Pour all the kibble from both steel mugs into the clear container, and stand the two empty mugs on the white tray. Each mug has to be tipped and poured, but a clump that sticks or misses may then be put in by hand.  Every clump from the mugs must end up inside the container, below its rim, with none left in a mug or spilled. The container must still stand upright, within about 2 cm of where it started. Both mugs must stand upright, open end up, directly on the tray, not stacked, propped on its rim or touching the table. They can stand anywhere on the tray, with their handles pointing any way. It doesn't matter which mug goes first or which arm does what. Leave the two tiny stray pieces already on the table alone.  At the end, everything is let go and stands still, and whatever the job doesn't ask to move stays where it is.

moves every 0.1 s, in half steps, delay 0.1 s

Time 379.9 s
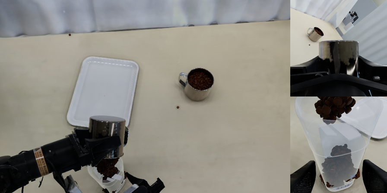C561 R485678288449550570580497560057 L481653305589516542539427445079

L500494494510500499490
L498496498
L498496498
hold
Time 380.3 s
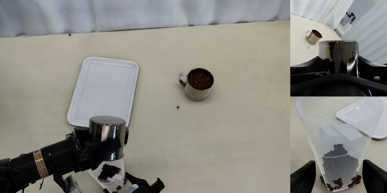C561 R485678288449550570580497560057 L481653305590515542539429442079

hold
hold
hold
hold
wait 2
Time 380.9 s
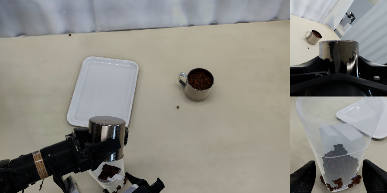C561 R485678288449550570580497560057 L481652304590514542539429441079

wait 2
L500498504496500500490
L500496506490500499490
R505496492500500502540 L498482522476494494490
R511492487500500504540 L497470538467490492490
R513470485503496508530 L492456560461482485490
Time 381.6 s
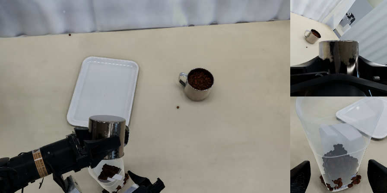C561 R485677287449550570580498560089 L481649306590514542536422449079

R513450485507492515511 L489450573457476481490
R506426500512488523500 L486444581460474473490
R497410512516484529500 L486442585462472469490
R490398525520480533500 L486446587462472465490
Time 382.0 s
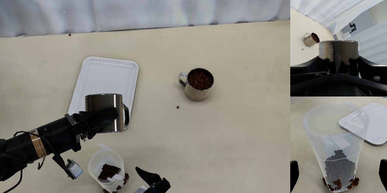C561 R487668286440542568576503565099 L482639315586510549529409469079

R489392539522480536500 L484450591462472463490
R495396546524482534500 L484458591463474461490
R499402546526482530500 L484462591463476459490
R505414546526484524500 L484470589463476459490
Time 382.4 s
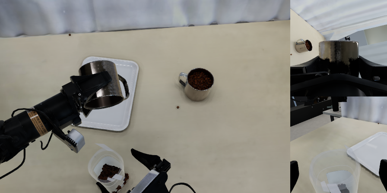C561 R487653294427522565568508573099 L481629327581502559511401489079

R509422545527484518500 L482476589463478459490
R513436545527486514500 L484486587463478457490
R517448547527486510500 L486492585463480457490
R523464548524488504500 L486500583463480457490
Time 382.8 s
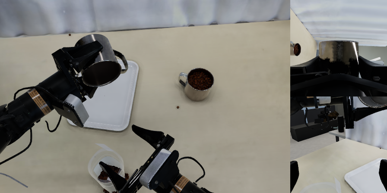C561 R489644302422509562562504578099 L480625338574496567491401505079

R529472550522490500500 L486508581463482457490
R536486555521494493500 L486518579461482457490
R540500559517496489500 L488526579461482459490
R550518566511498483500 L489534577461482459490
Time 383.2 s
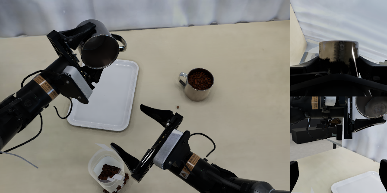C561 R495640313420503560559492580099 L478625351565493576464410523079

R557532570507498480500 L489542575461484459490
R569550575502502478500 L489552571461484459490
R575564577496504476500 L491560570459484461490
R581570576490508477500 L493570566459482461490
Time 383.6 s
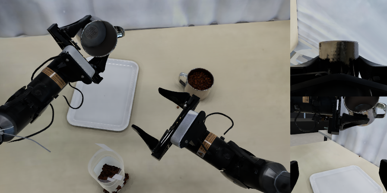C561 R507647325422511562559483579099 L477630362556495583442426535079

R585570574487510479500 L494576564459482461490
R589568570485510483500 L494586560459482461490
R592568567483512485500 L494592556458482463490
R596570561481514489500 L494602550458482465490
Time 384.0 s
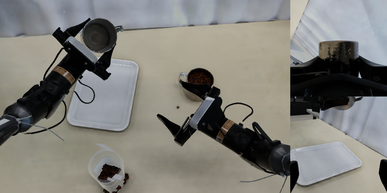C561 R522658336429526565563482576099 L475642372547503588425448541079

R598570557481514491500 L497610544458482465490
R601572551480516495500 L497620538458480465490
R599570547480516497500 L498628532456480467490
R589566540482516499500 L498636524458480469490
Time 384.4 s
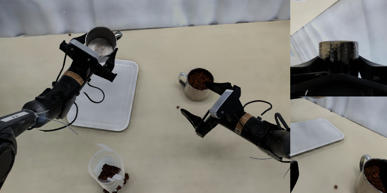C561 R537669343436537568568487572099 L474657378539513591414470541079

R584560536482516501500 L499642518458480471490
R570556531486514503500 L499634510464482475490
R560552530488512503500 L502624506467484478490
R542544529492510503500 L504596502477488484490
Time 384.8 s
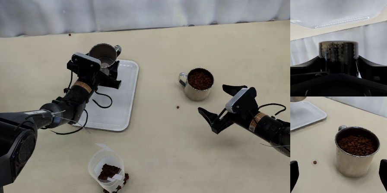C561 R552681348443545569575495565099 L472681380530530591406494534079

R530538528494508504500 L504572500483492489490
R514526525498504504500 L506546502490496493490
R506518525 L508530505496498496490
R503506520 L508516505
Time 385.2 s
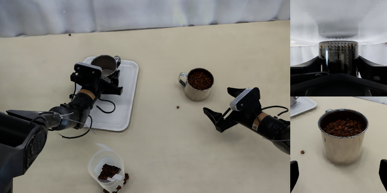C561 R556687351445548568577498564099 L472690380528536589404500530079

R501500516 L510506505
R501498512 L508504503
R501498512 L508504503
R501496512 L510504503
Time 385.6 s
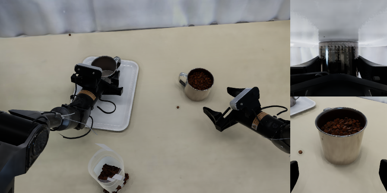C561 R556688351444548568577499563099 L472691381527535590404500529079

R501496512 L508504503
R501496512 L508504503
R501496512 L510504503
R501496512 L508504503
R499498508 L508504503
R500498506 L508504503
L508504503
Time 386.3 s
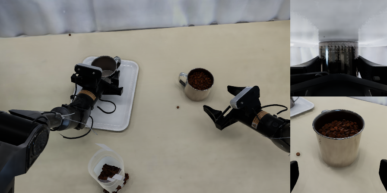C561 R556687353445546569578499563099 L472691381527535590404500529079

L508504503
L508504501
L506504498
L506504498
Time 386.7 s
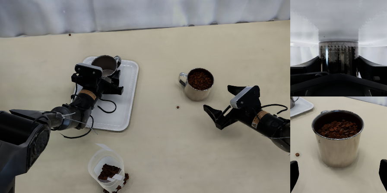C561 R556687353445546569578498563099 L472691381527535590404501529079

L504504498
L504504498
L504504498
L504504498
L504504498
L504504498
L502502498
L502502498
L502504498
R493504508 L502504498498502500521
R489506515502500502500 L502504498498502500521
R476514530506500506500 L502504498498502500518
